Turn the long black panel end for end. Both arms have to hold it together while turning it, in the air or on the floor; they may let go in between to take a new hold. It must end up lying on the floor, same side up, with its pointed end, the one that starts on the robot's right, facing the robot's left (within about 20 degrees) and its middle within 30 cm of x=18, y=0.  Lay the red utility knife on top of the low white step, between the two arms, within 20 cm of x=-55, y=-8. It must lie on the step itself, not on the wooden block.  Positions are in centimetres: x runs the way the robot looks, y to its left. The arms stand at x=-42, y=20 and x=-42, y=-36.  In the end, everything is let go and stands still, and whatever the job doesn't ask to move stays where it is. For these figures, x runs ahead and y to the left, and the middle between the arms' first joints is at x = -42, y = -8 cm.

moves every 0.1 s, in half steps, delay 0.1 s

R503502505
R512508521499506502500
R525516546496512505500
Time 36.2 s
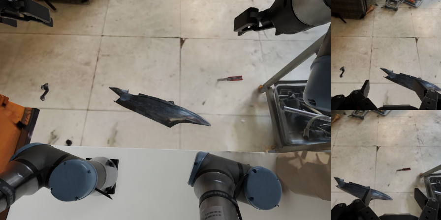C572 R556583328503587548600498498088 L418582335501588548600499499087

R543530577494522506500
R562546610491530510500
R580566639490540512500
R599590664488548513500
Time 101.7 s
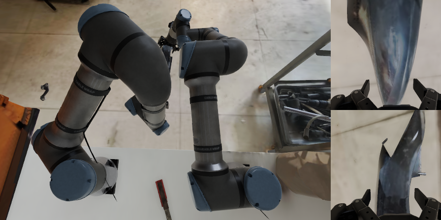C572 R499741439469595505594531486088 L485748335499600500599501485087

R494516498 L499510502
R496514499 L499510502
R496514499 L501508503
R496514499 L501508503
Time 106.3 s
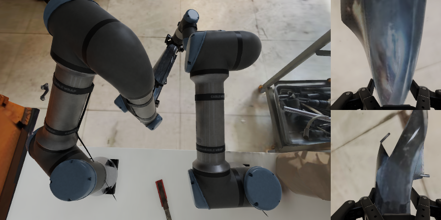C572 R510734435472595512588531464070 L472740338499600499592500462071

R543498478499526502490 L455500521500526500490
R543500478499526502490 L457500524500526500490
R541500475500526500490 L457500524500526500490
R542498473500528500490 L458500527500526500490
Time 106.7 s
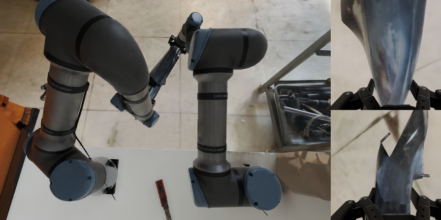C572 R515734433473595515583531454070 L467740340499600499587500452071

R542498473500528500490 L458500527502526501490
R540498473500526500490 L460500527502526501490
R538498472500526500490 L461500530502526501490
R537498470500526500490 L461500530500526500490
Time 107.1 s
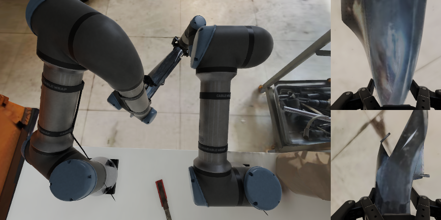C572 R520734430475595518577531445070 L462740343499600499582500442071

R537500470500526500490 L461500532500526500490
R538500468500526500490 L462500532500526500490
R536500467500526500490 L462500532501526498490
R534500467500526500490 L464500533501526498490
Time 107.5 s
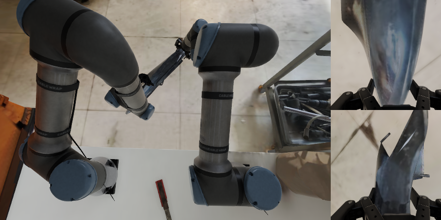C572 R525734426477595521571531437070 L457740347499600499575500434071

R534498465500526500490 L466500535503526499490
R532498464500526500490 L468500536502526501490
R533498462500526500490 L467502538502526501490
R530500464499526502490 L468502536500526500490
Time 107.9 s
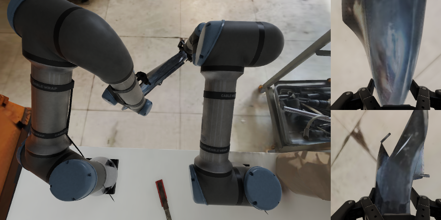C572 R529734422480595524564531429070 L453740350499600500567500426071

R529500461499526502490 L470502536500526500490
R527500460499526502490 L469502538500526500490
R525500460500526500490 L471502539500526500490
R526498458500526500490 L473502540500526500490
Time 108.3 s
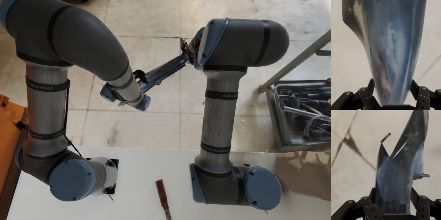C572 R533734418482595526555531423070 L449740355499600500558500419071

R525498460500526500490 L473504540500526500490
R524498457500526500490 L475504540500526500490
R522500457500526500490 L477504541500526500490
R520500456500526500490 L477504541500526500490
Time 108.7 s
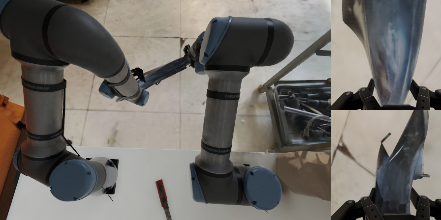C572 R536734413485595528546531417070 L446740360499600500549500413071

R520500456500526500490 L478504543500526500490
R518500455500526500490 L478504541500526500490
R518500455499526502490 L480502544500526500490
R516498455499526502490 L482502545500526500490
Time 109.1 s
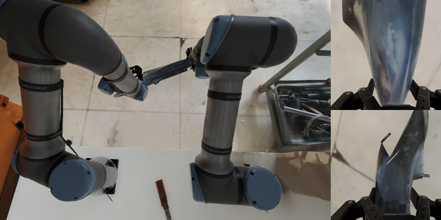C572 R538734408489595529537531413070 L443740365499600500539500408071

R515498454499526502490 L484502545500526500490
R515498452500526500490 L484504545500526500490
R513498454500526500490 L484504543500526500490
R511500453500526500490 L486504544500526500490
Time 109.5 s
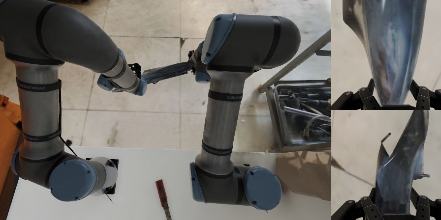C572 R540734402491595530527531409070 L441740370499600500529500404071

R509500452500526500490 L488504544500526500490
R507498452500526500490 L488504544500526500490
R507498452500526500490 L490506545500526500490
R507498452500526500490 L490506545500526500490
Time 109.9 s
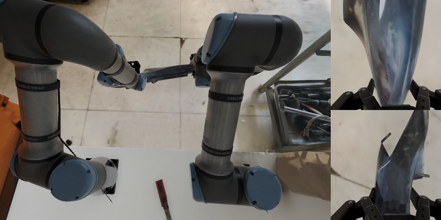C572 R542734396495595531517531406070 L440740375499600500518500402071

R504502453500524500490 L492510544500526500490
R503506457500524500490 L494514540500524500490
R502510461500522500490 L495516536500522500490
R501512465500520500490 L496518532500520500490
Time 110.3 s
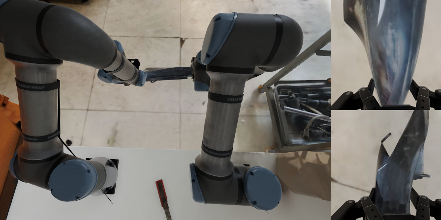C572 R543735391498595531507531405070 L439740381499600500508500400071

R501510471500516500490 L498518527500516500490
R501516477500512500490 L498522518500512500490
R501520484500508500490 L498524512498510499490
R500522487500506500490 L499526508498508499490
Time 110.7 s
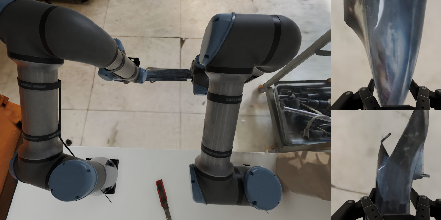C572 R543736387501595531500531405070 L438742385500600501500501400071

R499522489 L498526506497506501490
R501522492500504500490 L499526504
R500520494 L499526504
R500518494 L497522501
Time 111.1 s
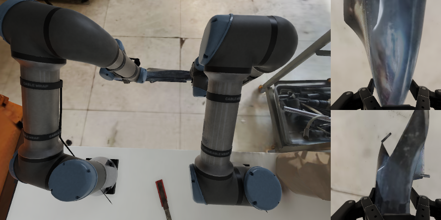C572 R543738386501595531498531405070 L438744386500600500498500400071

R499516496 L498522499
R499516497 L498520499
R499514497 L498518499
R500514500 L498518499500502500490
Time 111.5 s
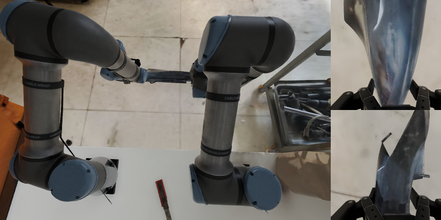C572 R543740385501595531497531405069 L438746386499600500497500400070

R499512502 L498516499
R499512502 L499516497
R499510502 L499516497
R499510502 L499516497
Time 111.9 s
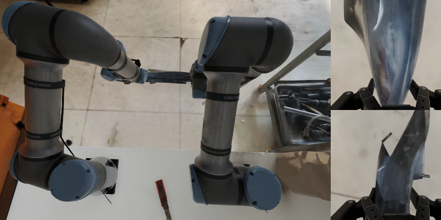C572 R543742385501595531497531405069 L438747386499600500497500400070

R499510502 L499514497
R499510502 L499514497
R499510502 L499514497
R499510502 L499514497
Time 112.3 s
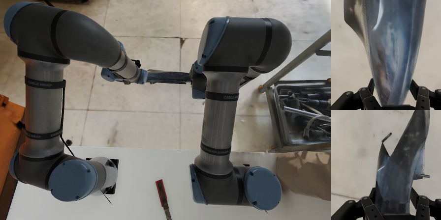C572 R543743385501595531497531405069 L438748386500600500496500400070

R499508502 L499514497
R499508502 L499514497
R499508502 L499514497
R499508502 L499514497
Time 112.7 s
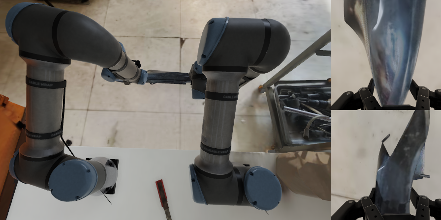C572 R543744385501595531497531405069 L438749386500600500496500400070

R499506502 L499512497
R499504502 L499510497
L499508497
L499506497
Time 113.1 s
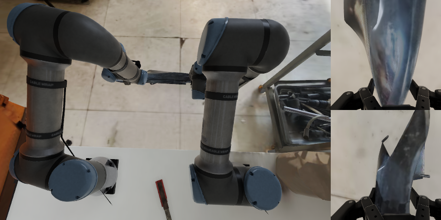C572 R543744385501595531497531405069 L438750386500600500496500400070

L501506498
L499504496
L499504496
L499504496
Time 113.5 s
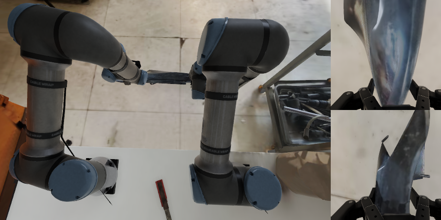C572 R543744385501595531497531405069 L438750387500600500496500400070

L499502496
R501500498500502500519 L499502496500500500517
R501500498500502500519 L499502496500500500517
R501500498500502500519 L499502496500500500517
R501500498500502500519 L499502496500500500517
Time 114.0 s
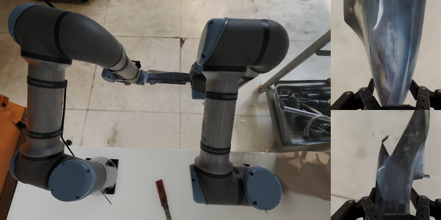C572 R543745385502595531497531405069 L438751387500600501496501400070

R499472489500500500518 L499472496500500500517
R500444481 L501442496
R502416475 L499412496
R505396472 L497392497
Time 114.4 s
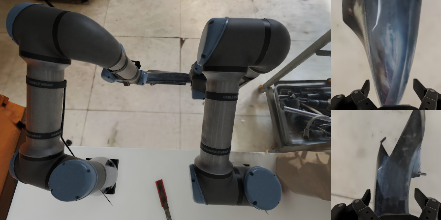C572 R543742384502595531496531405088 L438748386500600501496501400087

R514376471 L488370492
R522358471 L479356487
R530346472 L470342482
R534338471 L465336478
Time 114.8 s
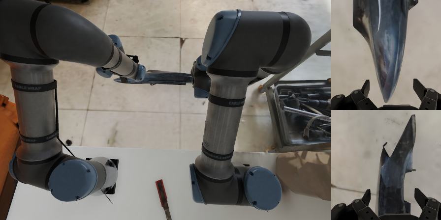C572 R544728381502595531497531405088 L437734385500600501496501400087

R536334472 L462332475
R539332470 L462330475
R530372478 L471370480
R520412483 L480410485
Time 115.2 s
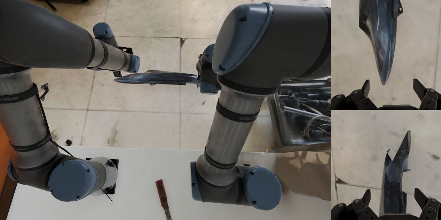C572 R548709378502595531497531405088 L433715383500600501496501400087

R512450489 L488448490
R506474494 L494474494
R503488497 L497488497
R503494499
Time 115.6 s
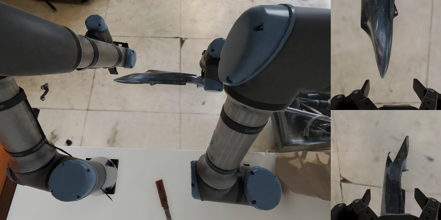C572 R550701376502595531497531405088 L430705381500600501496501400087

L502506501
L501508503
L503510503
L503510503
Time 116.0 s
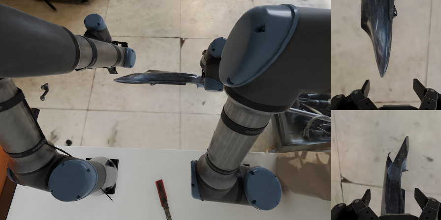C572 R550700376502595531497531405088 L430705381500600501496501400087

L501508503
L501504503
hold
hold
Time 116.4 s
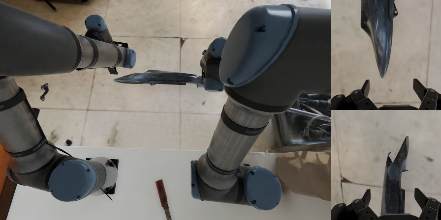C572 R550700376502595531497531405088 L430706381500600501496501400087

hold
hold
hold
hold
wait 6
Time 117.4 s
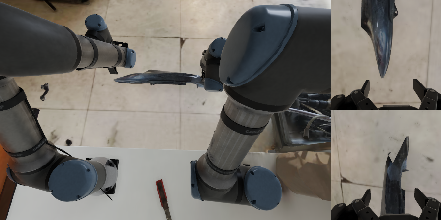C572 R550700376502595531497531405088 L430706382500600501496501400087

hold
hold
hold
hold
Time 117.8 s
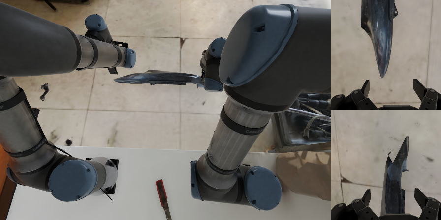C572 R550700376502595531497531405088 L430706381500600501496501400087

hold
hold
hold
hold
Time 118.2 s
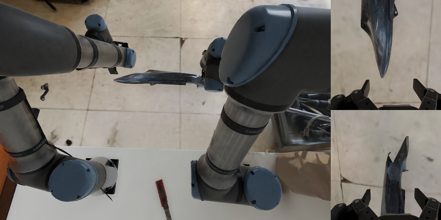C572 R550700376502595531497531405088 L430706381500600501496501400087

done
